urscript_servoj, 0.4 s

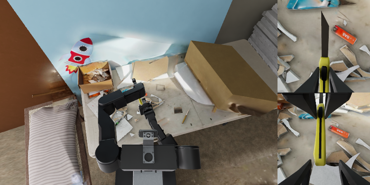R joints -11 -3 34 -100 1 -13 57, 446 27 117, 75 29 -59, 37 -93 1, 45. L joints 70 -11 -83 75 93 85 -57, 531 71 139, 17 7 -98, 38 -92 0, 16. Camera -110 25 1355, 47 3 -88, 2 -100 -2
servoj([-0.1932, -0.0441, 0.5860, -1.7471, 0.0146, -0.2240, 0.9964]) # right
rq_move(140) # right
servoj([1.2267, -0.1898, -1.4443, 1.3068, 1.6249, 1.4796, -0.9897]) # left
rq_move(215) # left

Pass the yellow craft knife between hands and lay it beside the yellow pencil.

servoj([-0.2523, -0.0560, 0.6073, -1.6874, -0.0079, -0.2451, 0.9759]) # right
rq_move(147) # right
rq_move(252) # left
